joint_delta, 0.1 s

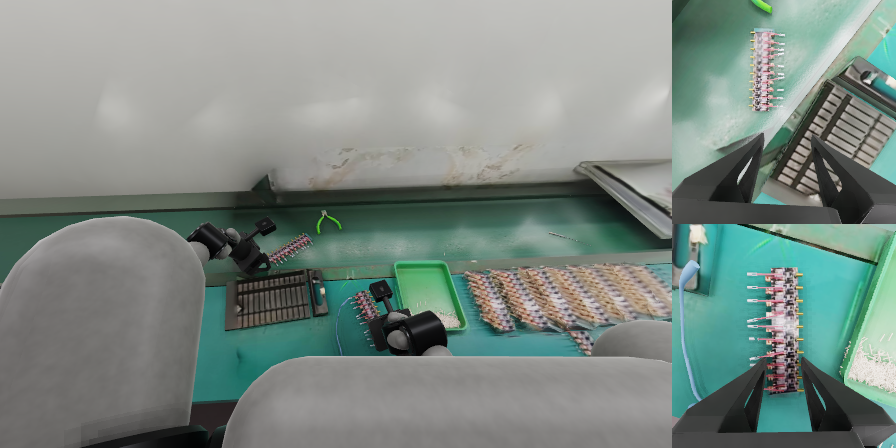R joints 37 14 -23 -133 -18 68 -8, 352 -62 33, 41 17 -90, 35 -94 -2, 42. L joints -8 41 -16 -92 -4 35 -50, 532 266 72, 29 -35 -89, -77 -64 1, 59. Torso joints 705. Base. Camera 63 59 709, 70 -1 -72, 0 -100 1

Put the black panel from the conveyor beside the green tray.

R506494504513498483504458 L500500500500500500500502 B500500500
